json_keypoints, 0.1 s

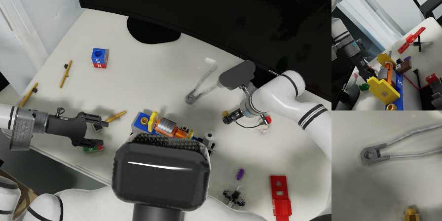R 399 -161 39, 22 17 -96, 61 -79 0, 31. L 269 193 121, 8 -92 -39, -73 21 -65, 47. Camera -44 -20 981, 42 5 -91, 13 -99 0
{"right": {"points": [372.7, -181.2, 154.1, 383.2, -140.5, 38.8, 414.6, -181.3, 38.7]}, "left": {"points": [259.2, 303.1, 167.8, 244.7, 200.1, 99.2, 294.1, 186.1, 142.8]}}

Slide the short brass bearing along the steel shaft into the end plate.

{"right": {"points": [375.8, -177.3, 146.1, 386.6, -136.7, 30.8, 417.9, -177.1, 30.8]}, "left": {"points": [259.0, 303.2, 167.7, 244.6, 200.1, 99.3, 293.7, 186.2, 142.6]}}
